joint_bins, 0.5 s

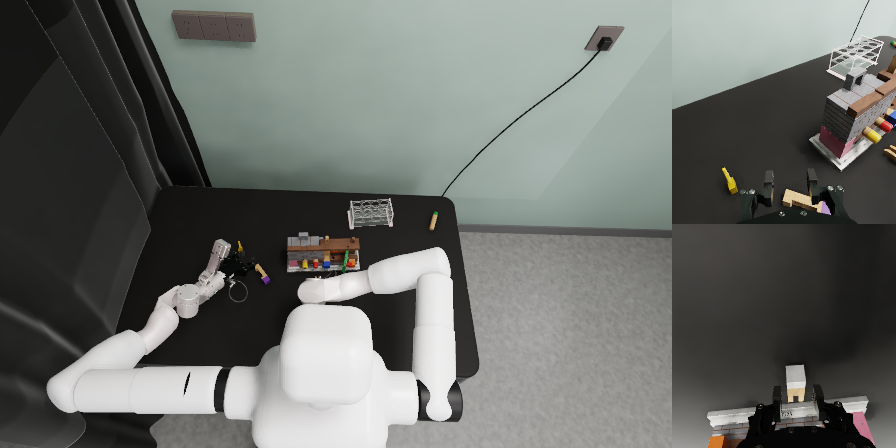R joints 93 6 -117 -99 -19 13 65, 369 36 55, 35 1 -94, 2 100 2, 32. L joints 6 83 26 -113 -66 -2 0, 455 273 140, 78 -45 -42, -50 -87 0, 35. Camera -137 -11 1309, 53 0 -85, 3 -100 3

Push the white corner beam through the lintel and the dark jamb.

133 123 122 129 134 129 123 119 128 128 128 128 128 128 128 129
